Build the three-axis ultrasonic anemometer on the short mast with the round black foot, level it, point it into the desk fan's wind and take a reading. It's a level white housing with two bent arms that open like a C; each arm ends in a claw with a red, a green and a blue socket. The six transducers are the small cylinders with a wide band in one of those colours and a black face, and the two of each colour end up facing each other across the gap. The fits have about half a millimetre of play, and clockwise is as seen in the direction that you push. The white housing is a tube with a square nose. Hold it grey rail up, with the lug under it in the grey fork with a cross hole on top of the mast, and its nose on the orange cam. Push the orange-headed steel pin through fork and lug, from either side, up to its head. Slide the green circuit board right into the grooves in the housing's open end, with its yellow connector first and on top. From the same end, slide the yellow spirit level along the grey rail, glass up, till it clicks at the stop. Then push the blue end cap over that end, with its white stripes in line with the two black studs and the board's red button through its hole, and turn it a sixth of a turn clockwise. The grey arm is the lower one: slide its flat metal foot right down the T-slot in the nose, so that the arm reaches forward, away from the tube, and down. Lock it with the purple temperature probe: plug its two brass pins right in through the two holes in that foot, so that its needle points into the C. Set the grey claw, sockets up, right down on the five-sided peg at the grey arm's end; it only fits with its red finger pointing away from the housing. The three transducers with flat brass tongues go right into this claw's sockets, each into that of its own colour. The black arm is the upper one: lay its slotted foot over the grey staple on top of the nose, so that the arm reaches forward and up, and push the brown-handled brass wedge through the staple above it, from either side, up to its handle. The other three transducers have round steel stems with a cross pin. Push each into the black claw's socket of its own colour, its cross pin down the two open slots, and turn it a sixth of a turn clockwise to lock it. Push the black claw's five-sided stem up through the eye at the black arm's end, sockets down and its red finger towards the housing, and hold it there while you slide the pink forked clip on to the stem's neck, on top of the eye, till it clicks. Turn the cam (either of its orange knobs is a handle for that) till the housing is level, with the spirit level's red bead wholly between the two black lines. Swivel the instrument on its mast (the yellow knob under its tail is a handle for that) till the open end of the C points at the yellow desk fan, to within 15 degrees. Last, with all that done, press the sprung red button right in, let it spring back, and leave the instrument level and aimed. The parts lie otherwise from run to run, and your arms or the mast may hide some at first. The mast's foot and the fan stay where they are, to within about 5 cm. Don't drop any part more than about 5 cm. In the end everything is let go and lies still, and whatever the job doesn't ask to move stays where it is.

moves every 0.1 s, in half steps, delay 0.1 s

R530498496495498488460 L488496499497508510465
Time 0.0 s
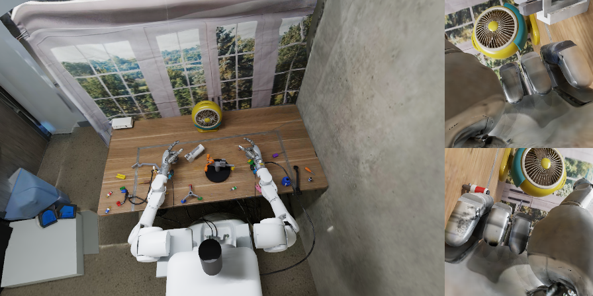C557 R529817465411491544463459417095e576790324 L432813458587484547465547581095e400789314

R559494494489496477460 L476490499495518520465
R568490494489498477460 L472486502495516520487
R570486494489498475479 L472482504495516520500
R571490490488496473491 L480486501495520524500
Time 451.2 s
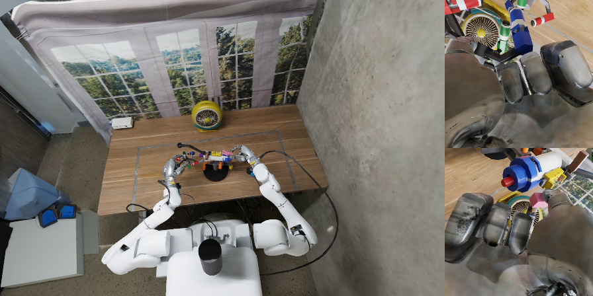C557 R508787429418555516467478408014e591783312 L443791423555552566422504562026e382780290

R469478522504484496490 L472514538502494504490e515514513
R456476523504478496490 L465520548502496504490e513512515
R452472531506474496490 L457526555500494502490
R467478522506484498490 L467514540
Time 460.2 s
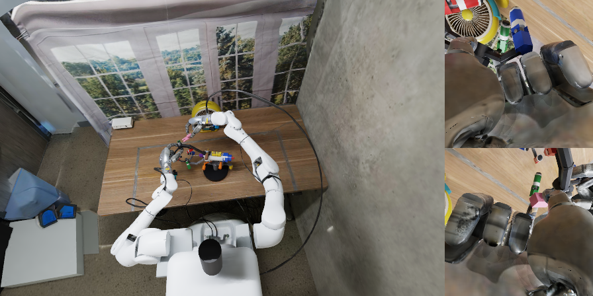C557 R448776454461584463544482412014e549743377 L435789442556547569420509559026e387783301

R488506493506496506490
R490508493506496508490
R492506496504496508490
R498502498502496506490
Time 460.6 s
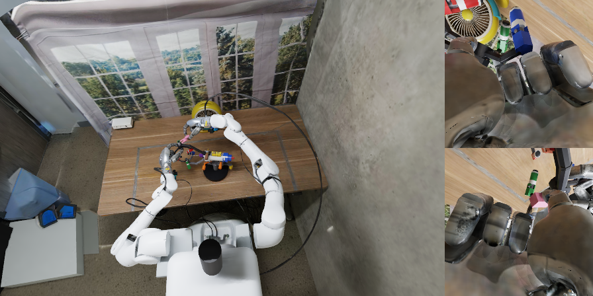C557 R445777452459584465548488413014e549746376 L435789442556547569420509559026e387783301

R498500500
R496500500
R498502500
R500502502
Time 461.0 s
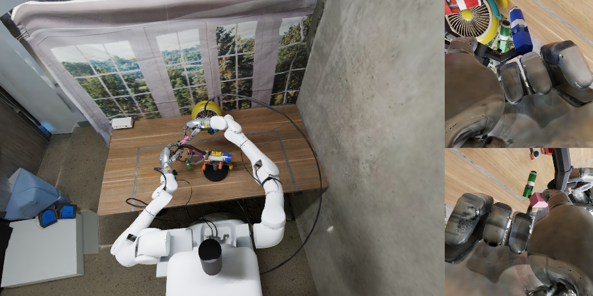C557 R445779451458583465550489414014e550747376 L435789442556547569420509559026e387783301

R502502504
R502502504
hold
hold
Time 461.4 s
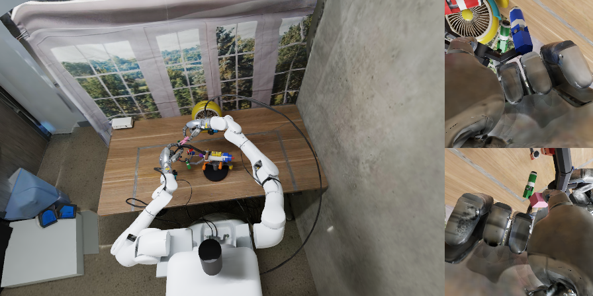C557 R445779451457583465550489414014e549747376 L435789442556547569420509559026e387783301

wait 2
R500500502
R496500500
R496500498
R496500498
R496498498
R496498498
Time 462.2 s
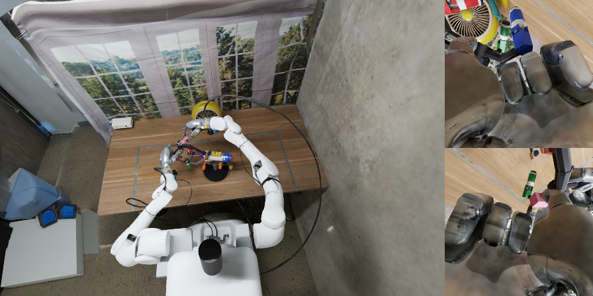C557 R444779451457583465550489414014e549748376 L435789442556547569420509559026e387783301

R496500496
R496500496
R496500498
hold
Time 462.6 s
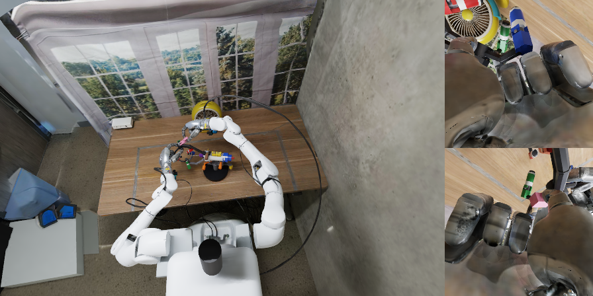C557 R443779450457583465550489414014e549748376 L435789442556547569420509559026e387783301

R496500498
R496500498
R496500496
R496500496
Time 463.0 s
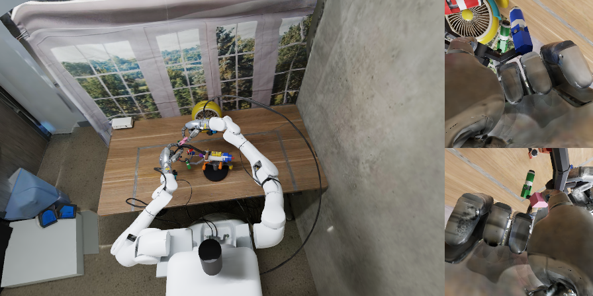C557 R443779450457583465550489414014e549748375 L435789442556547569420509559026e387783301

R496500496
R496500498
R496500496
R494500496
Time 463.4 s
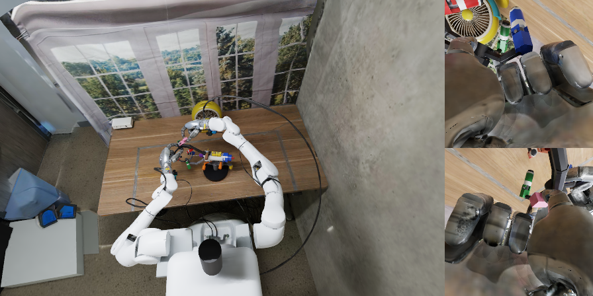C557 R442779450457583465549489414014e549748375 L435789442556547569420509559026e387783301

R492500494
R490500493
R490500493
R492500494
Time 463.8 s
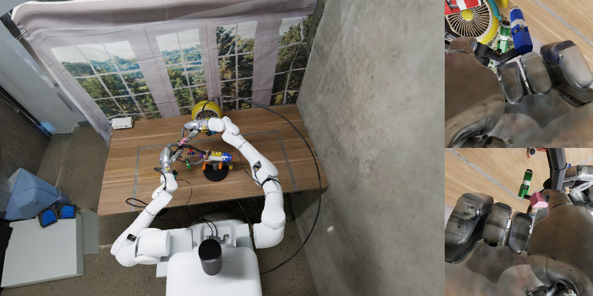C557 R442779449457583465549489414014e549749375 L435789442556547569420509559026e387783301

R492500494
R492500494
R492500494
R492500494
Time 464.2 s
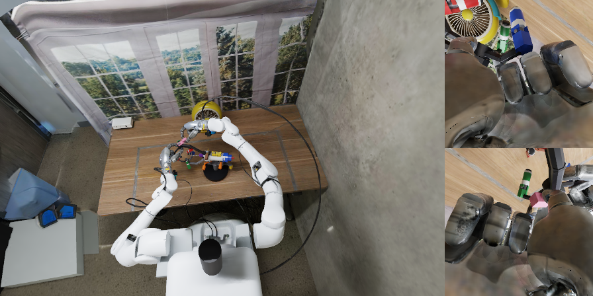C557 R441779449457583465549489414014e549749375 L435789442556547569420509559026e387783301

R492500494
R492502494
R492502494
R494500494
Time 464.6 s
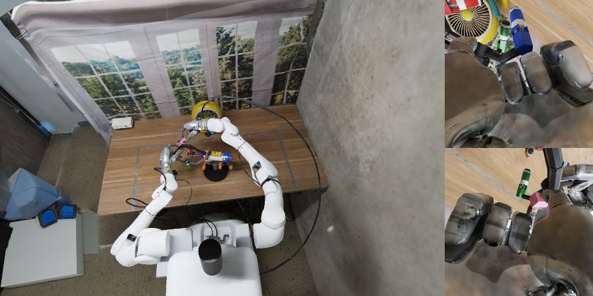C557 R440780449457583465549489414014e548749375 L435789442556547569420509559026e387783301

R494500496
R496500496
R496502496
R496502496
R496500498
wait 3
R498500496500498500514 L500500500500500500514
R498500496500498500510 L500500500500500500511
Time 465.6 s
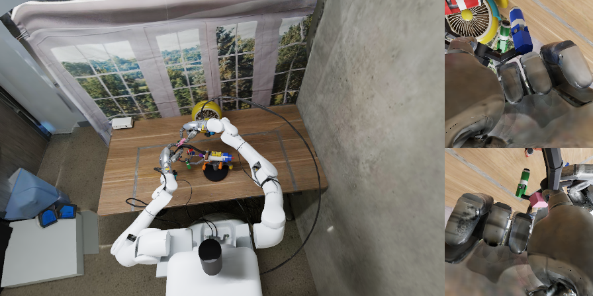C557 R440780448457583465549489414014e548749375 L435789442556547569420509559026e387783301

R498500498500498500507 L500500500500500500510
hold
R504500502
hold
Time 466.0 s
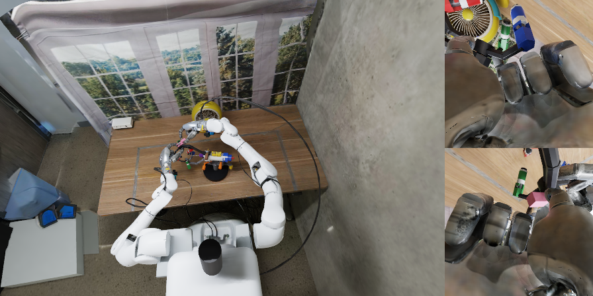C557 R439780448457583465550489414019e548749375 L435789442556547569420509559031e386783301

R506486504 L493496490
R511476509 L485488479
R515458515 L476484468
R519446519 L470482464
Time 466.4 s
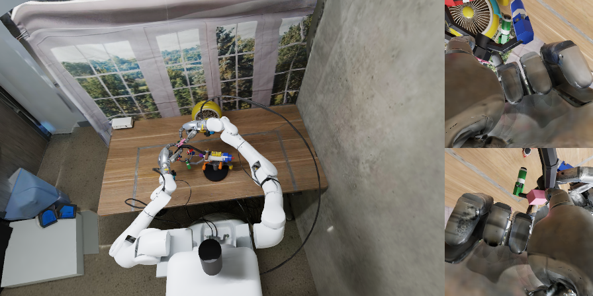C557 R440778447458583464551488415019e548748376 L433786440556546569420509559031e385782298

R535438514500504504500 L465488450490500493500
R550436505498504506500 L462492438483502485500
R558438500498502506500 L458490431481502483500
R562448496 L456488437481500485500
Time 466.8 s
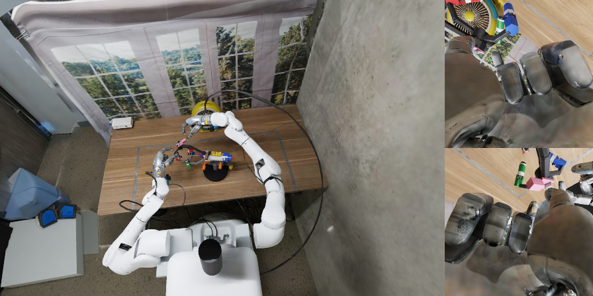C557 R447767448457582463550488414019e553745376 L428784430561547564422519560031e382779289

R567456492500502504500 L461492442479500483500
R569460490498504506500 L463492446481500483500
R573472488498504504500 L465494452483500483500
R575482485 L469500454481500483500
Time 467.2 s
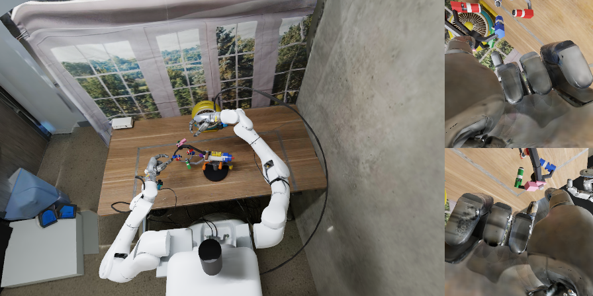C557 R459759445455581462550488414019e563746374 L422783419568548556427537557031e382778281

R577490483 L471502456481500483500
R575502481 L474500462483500481500
R575512481504502500500 L480504467481498481500
R575518479 L482508469481498481500e488488499
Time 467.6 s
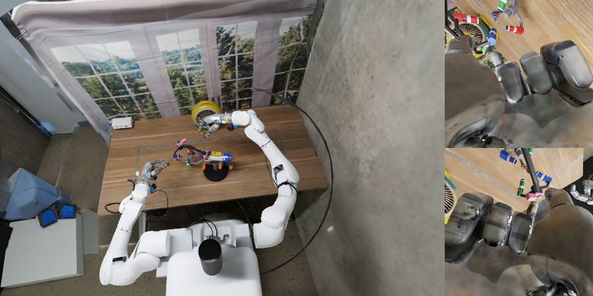C557 R472758441454581462550488414019e574748369 L419784410575545548434554552031e382778277

R573522480502502496500e562502462 L485506477483500481500e480480499
R573526482504502494500e560496464 L479512483483498483500
R573532482504500492500 L485518481481498481500
R545524487 L497520484480500475500e489492511
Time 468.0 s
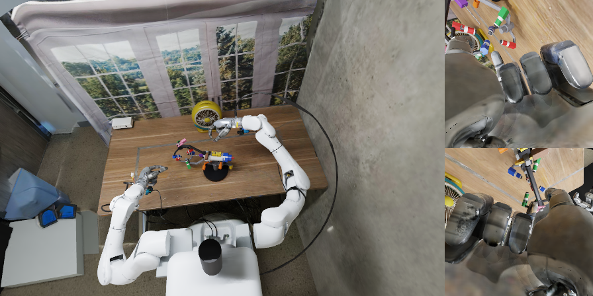C557 R486763437456583465550489414019e584749363 L418786405581540542443569544031e381777278

R518506499 L503526486478500471500e476476507
R502494502 L504536494476498470500
R502494502 L512546497474498470500
R502494502 L528550506474498468500e483486523
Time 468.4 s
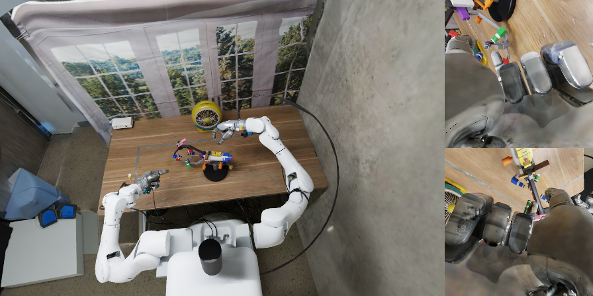C557 R490765436458583464549488414019e587749360 L420791402589529536459585533031e379775281

R502494502 L533552512474498468500e479478523
R500496500 L539558516476498468500
Re508490498 L547562521476500470500
Re508490498 L537542516483500479500e483478521
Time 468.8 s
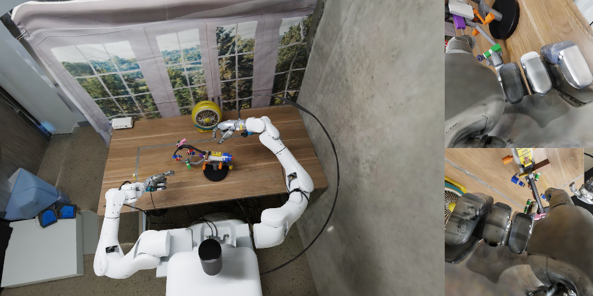C557 R490764436457583465549489414019e587749360 L428800404593514534479596518031e376773286

R502504502 L537538520487500481500e477472521
R500504500 L543548521485500479500
L551556517483500477500
L553546525491500485500e504504534
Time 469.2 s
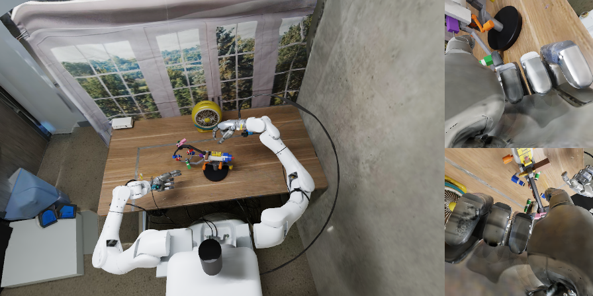C557 R490764436457583465549489414019e588748360 L435808409594503533494599508031e375771292

L556542529496500494500e504504534
L558546528
L543536517
L539526518
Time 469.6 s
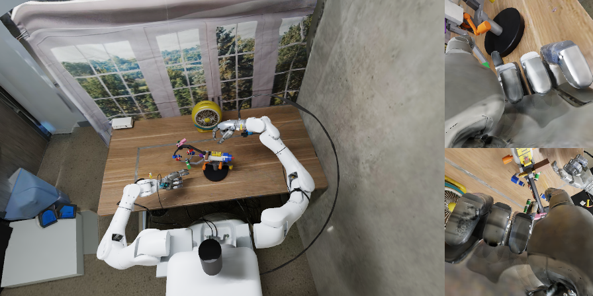C557 R490765436457583465549489414019e588748360 L445816414594500533498600506031e377774298

L535526522
L539526520
L533522516
L525518512
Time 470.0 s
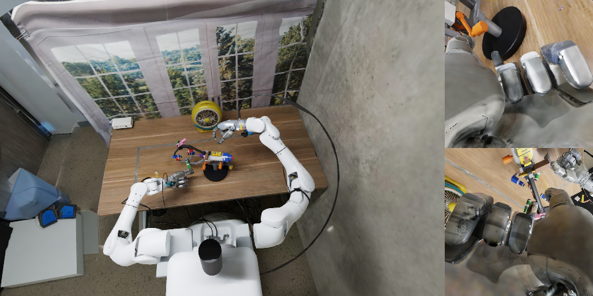C557 R490765436457583465549489414019e588748360 L452820418594500533498600506031e381778302

L519514509
L516512507
L510508505
Re506492498 L510506505
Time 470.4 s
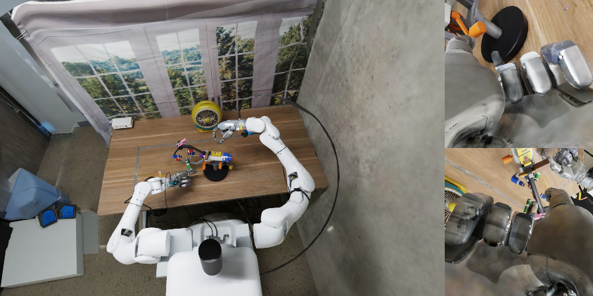C557 R490765436457583465549489414019e588748360 L455822420594500533498600506031e383779305

Re506492498 L512504505
L516504505
L518502505
L512502503
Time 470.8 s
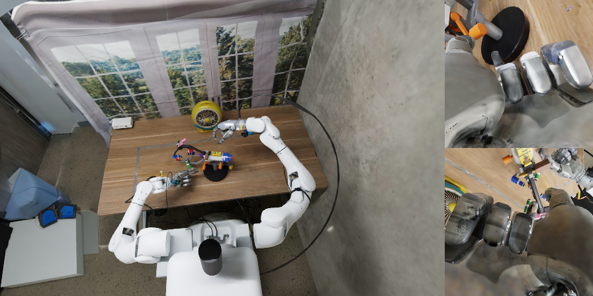C557 R490765436457583465549489414019e589747360 L457823421594500533498600506031e384780306

L504502500
hold
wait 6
L526500508
L547498515498500498500
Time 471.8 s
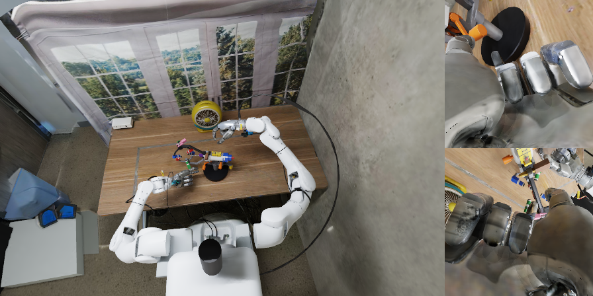C557 R490765436457583465549489414019e589747360 L459823422594500533498600505031e385781307

L553494515
L539494514
L525496512
L518498507
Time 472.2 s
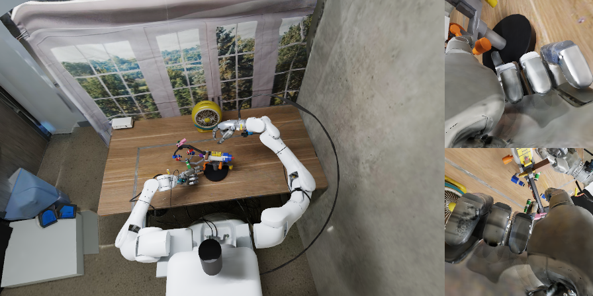C557 R490765436457583465549489414019e589747360 L467823424594499533499600504031e389783310

L508498504500500500467
L502500502500500500467
L500498502500500500487
L500498502500500500487
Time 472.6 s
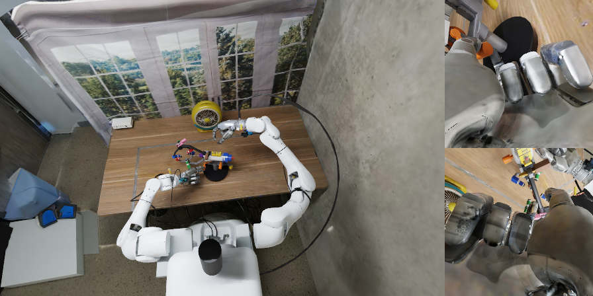C557 R490765436457583465549489414019e589747360 L469823424594499533499600504016e390784311

L498498502500500500487
L504502502
L510508501
L516510499
L518508499
L520506499
